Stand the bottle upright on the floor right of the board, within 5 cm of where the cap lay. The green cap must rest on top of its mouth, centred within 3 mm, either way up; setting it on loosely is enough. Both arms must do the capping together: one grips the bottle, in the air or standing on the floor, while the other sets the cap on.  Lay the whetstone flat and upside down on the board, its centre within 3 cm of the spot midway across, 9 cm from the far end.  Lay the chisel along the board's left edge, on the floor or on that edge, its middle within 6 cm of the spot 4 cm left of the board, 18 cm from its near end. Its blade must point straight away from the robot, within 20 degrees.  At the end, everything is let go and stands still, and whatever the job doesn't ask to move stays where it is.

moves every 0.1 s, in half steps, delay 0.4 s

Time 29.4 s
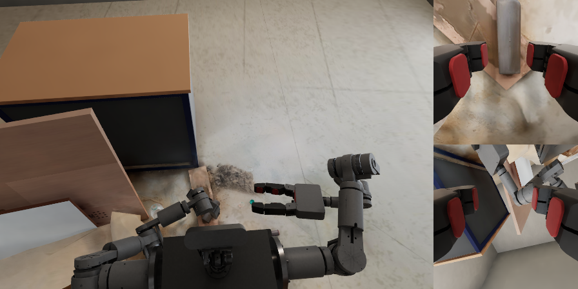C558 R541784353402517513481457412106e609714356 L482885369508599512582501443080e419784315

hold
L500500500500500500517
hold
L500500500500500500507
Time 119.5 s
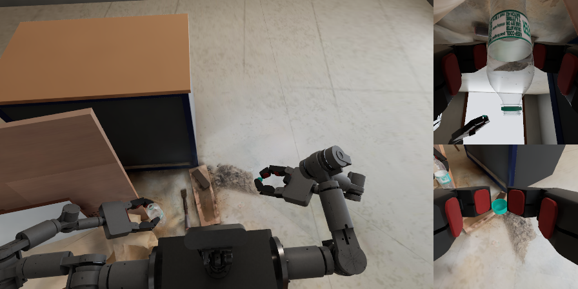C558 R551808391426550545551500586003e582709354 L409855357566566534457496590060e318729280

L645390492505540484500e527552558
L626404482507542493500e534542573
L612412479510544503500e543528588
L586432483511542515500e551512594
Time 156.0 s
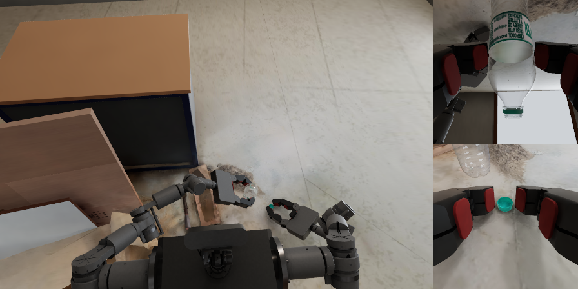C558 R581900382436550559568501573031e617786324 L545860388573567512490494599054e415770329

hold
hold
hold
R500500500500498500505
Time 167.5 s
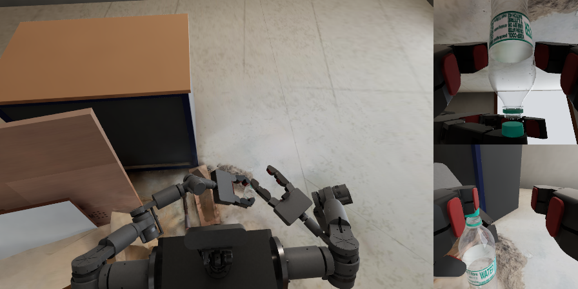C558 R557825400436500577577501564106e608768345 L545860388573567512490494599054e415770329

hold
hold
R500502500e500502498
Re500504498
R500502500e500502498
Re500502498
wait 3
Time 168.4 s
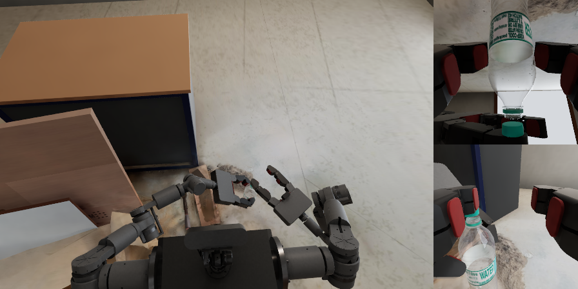C558 R557825400437500577577501563106e607768345 L545860388573567512490494599054e415770329

hold
L500500500500500500508
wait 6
L500500500500500500540
L500500500500500500540
L500500500500500500540
L500502500500500500527
L500502500500500500510
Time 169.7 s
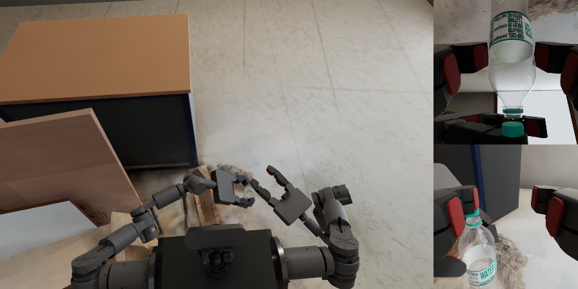C558 R557826400437500577577501563106e607768345 L545860388573567512490494599058e415769329

hold
hold
hold
hold
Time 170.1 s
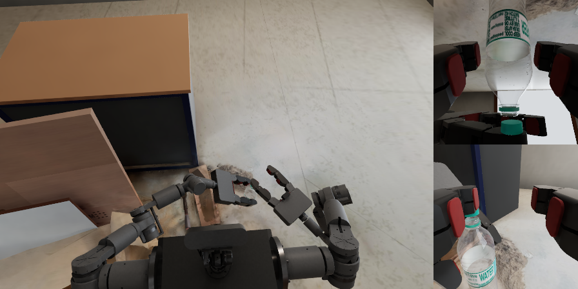C558 R557825401437500577577501563106e607768345 L545859388573567512490493599106e415769329

hold
hold
hold
Re500500500
R498500502e498500500
R496500502e498500500
Re498500500
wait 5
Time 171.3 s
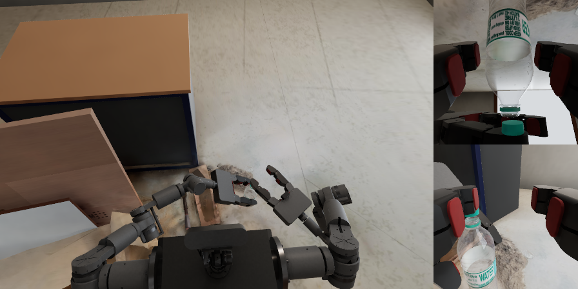C558 R556825401437500577577501563106e607768345 L545859388573567512490493599106e415769329

hold
hold
R500498500
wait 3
R500498500e514496501
Re514496501
hold
hold
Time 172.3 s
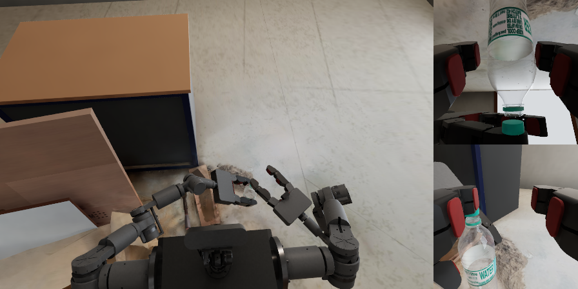C558 R557826401437500577577501563106e607768345 L545859388573567512490493599106e415769329

hold
R500502500
hold
R500502502
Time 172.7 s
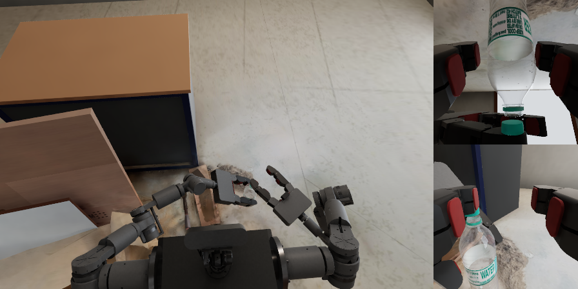C558 R556826400437500577577501563106e608768345 L545859388573567512490493599106e415769329

hold
R502500502
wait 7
R500500502
R500498502
hold
hold
hold
hold
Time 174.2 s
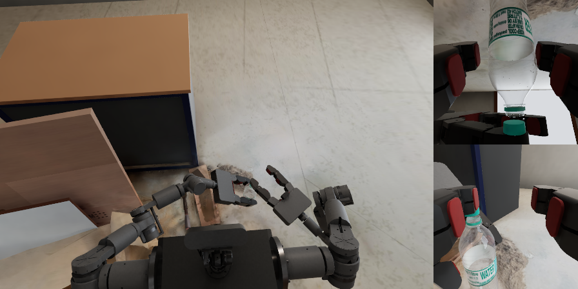C558 R556826401437500577577501563106e608768345 L545859388573567512490493599106e415769329

Re514496501
R500498500e516496501
hold
hold
R500498500
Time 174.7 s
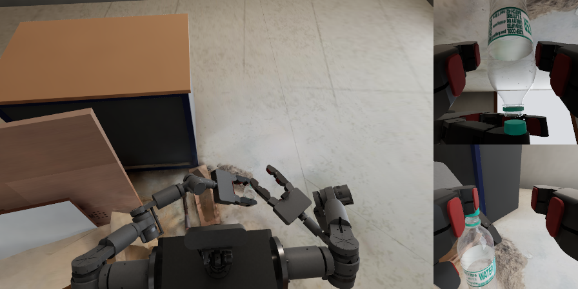C558 R556826401437500577577501563106e609767345 L545859388573567512490493599106e415769329

hold
R500496500
R498494500
R500488500
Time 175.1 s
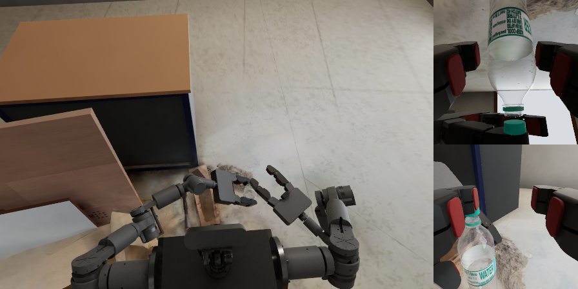C558 R556825401437500577577501563106e610766345 L545859388573567512490493599106e415769329

R500484500
R500490500e512490503
Re512496501
hold
hold
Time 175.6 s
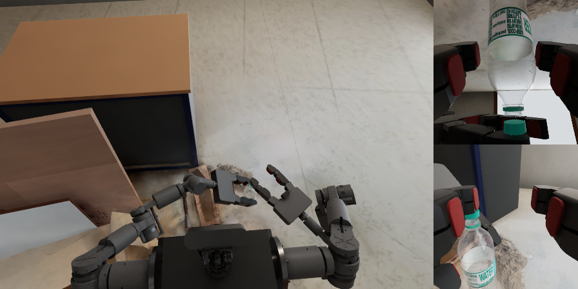C558 R557824401437500577577501563106e610765346 L545859388573567512490493599106e415769329

hold
R517490493e516494499
R552470478e556478498
R577450466e585464493
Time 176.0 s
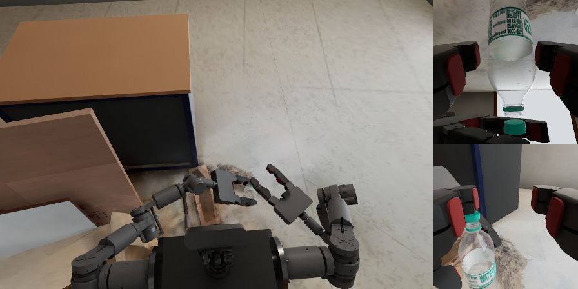C558 R557823401437500577577501563106e613764347 L545859388573567512490493599106e415769329

R565452471e571466494
R527476486e530484496
R506494496
hold
hold
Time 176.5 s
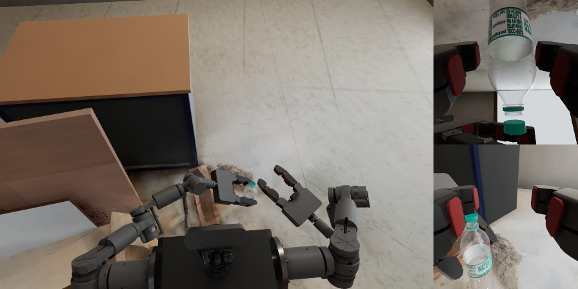C558 R567816396437500577577501563106e622760346 L545859388573567512490493599106e415769329

hold
L484512501e494510494
L444542500e474540476
L410566501e461560461
L414566499e471548464
L460532497e489518485
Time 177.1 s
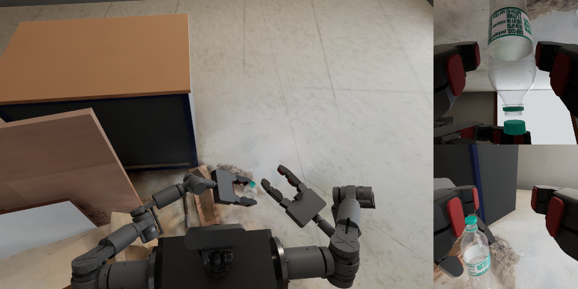C558 R570814395437500577577501563106e626758345 L545859388574567512490493599106e414771328

L494506498
hold
hold
hold
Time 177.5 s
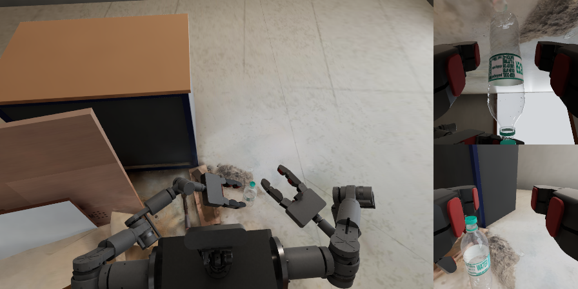C558 R570814395437500577577501563106e626758345 L530871388573567512490493599106e408779323

hold
hold
hold
hold
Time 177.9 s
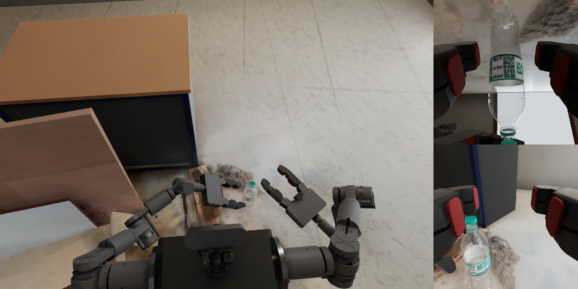C558 R570814395437500577577501563106e626758345 L530871388573567512490493599106e408780322

hold
hold
hold
hold
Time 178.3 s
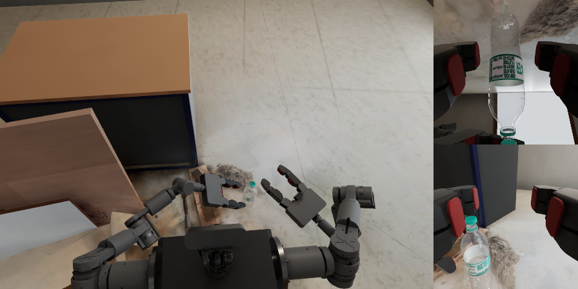C558 R570814395437500577577501563106e626758345 L530871388573567512490493599106e408780322

hold
hold
hold
hold
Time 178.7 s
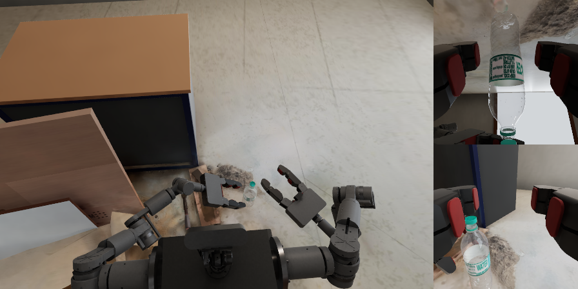C558 R570814395437500577577501563106e626758345 L530871388573567512490493599106e408780322

done
